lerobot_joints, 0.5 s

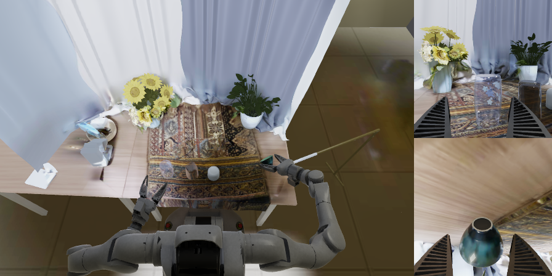R joints -75 -62 -8 -78 -138 11 -42, 562 -388 35, 64 49 -59, -58 81 5, 109. L joints 80 63 64 -83 -28 -68 34, 415 252 84, 95 -31 4, -31 -95 -1, 109. Camera -129 -27 1365, 54 0 -84, 0 -100 0
{"right_j1.pos": -74.5, "right_j2.pos": -62.2, "right_j3.pos": -8.3, "right_j4.pos": -77.9, "right_j5.pos": -137.8, "right_j6.pos": 11.5, "right_j7.pos": -42.3, "right_grip.pos": 90, "left_j1.pos": 80.4, "left_j2.pos": 63.2, "left_j3.pos": 64.1, "left_j4.pos": -83.4, "left_j5.pos": -28.1, "left_j6.pos": -68.0, "left_j7.pos": 34.2, "left_grip.pos": 91}

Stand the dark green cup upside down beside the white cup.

{"right_j1.pos": -72.7, "right_j2.pos": -60.8, "right_j3.pos": -9.9, "right_j4.pos": -76.0, "right_j5.pos": -139.1, "right_j6.pos": 10.6, "right_j7.pos": -42.7, "right_grip.pos": 92, "left_j1.pos": 80.4, "left_j2.pos": 63.2, "left_j3.pos": 64.1, "left_j4.pos": -83.4, "left_j5.pos": -28.1, "left_j6.pos": -68.0, "left_j7.pos": 34.2, "left_grip.pos": 92}
